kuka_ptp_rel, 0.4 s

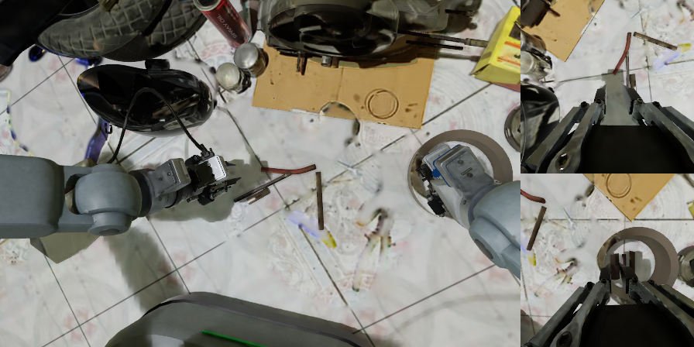R joints 1 32 -88 93 72 -29 4, 360 -289 84, 15 13 -98, 68 -73 0, 17. L joints -7 -48 103 -102 -75 15 -19, 324 97 90, 22 -34 -92, -85 -53 -1, 27. Camera 334 -150 864, 0 24 -97, 14 -96 -24

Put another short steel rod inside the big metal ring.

R: PTP_REL {A1 -4.77, A2 5.28, A3 -0.65, A4 -8.95, A5 -0.33, A6 5.29, A7 -1.80}
R: GRIP(0.0)
L: PTP_REL {A1 7.95, A2 -4.00, A3 -3.25, A4 3.15, A5 1.75, A6 -2.84, A7 -4.58}
L: GRIP(25.6)
